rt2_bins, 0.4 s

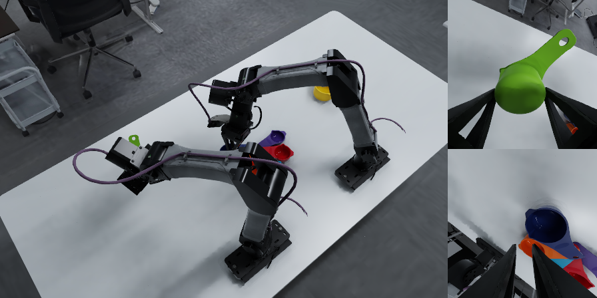R 274 102 102, -20 38 -90, 33 -84 -43, 23. L 352 377 162, 57 -5 -82, 23 -95 22, 73. Camera -193 520 1059, 42 -35 -84, -62 -78 1

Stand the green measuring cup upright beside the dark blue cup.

0 130 125 142 150 158 111 174 127 87 151 123 85 105 55
